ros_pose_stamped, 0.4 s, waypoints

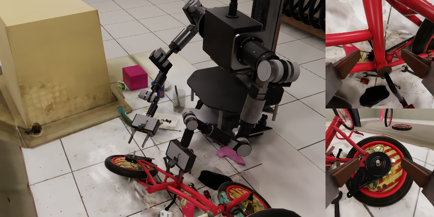R 612 176 189, 63 66 -41, 72 -69 0, 74. L 516 474 194, 31 5 -95, 31 -95 6, 74. Camera 952 1539 1373, -28 -78 -56, -94 34 0
right_pose: {position: {x: 0.6120, y: 0.1755, z: 0.1887}, orientation: {x: -0.771, y: -0.330, z: -0.502, w: 0.213}}
right_gripper: {position: 0.0740}
left_pose: {position: {x: 0.5161, y: 0.4736, z: 0.1938}, orientation: {x: 0.974, y: 0.160, z: 0.159, w: 0.002}}
left_gripper: {position: 0.0740}

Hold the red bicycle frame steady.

right_pose: {position: {x: 0.6120, y: 0.1756, z: 0.1885}, orientation: {x: -0.771, y: -0.330, z: -0.502, w: 0.213}}
left_pose: {position: {x: 0.5158, y: 0.4791, z: 0.1832}, orientation: {x: 0.958, y: 0.203, z: 0.204, w: 0.004}}
